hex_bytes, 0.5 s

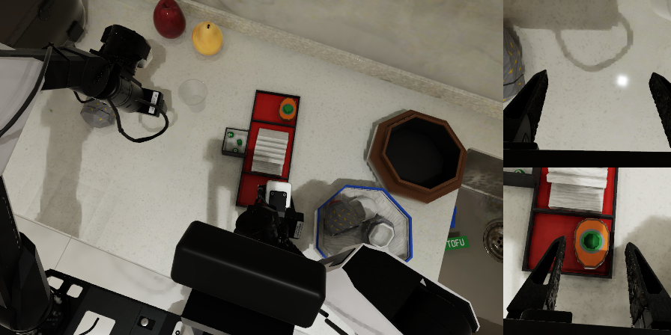R 53 705 140, 12 63 77, 99 1 -16, 48. L -221 694 335, 5 97 25, 97 1 -23, 81. Camera 781, 1 96 28, 100 -1 0

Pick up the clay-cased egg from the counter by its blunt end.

80080080080080080089873253A7E87FD6CE8192FD
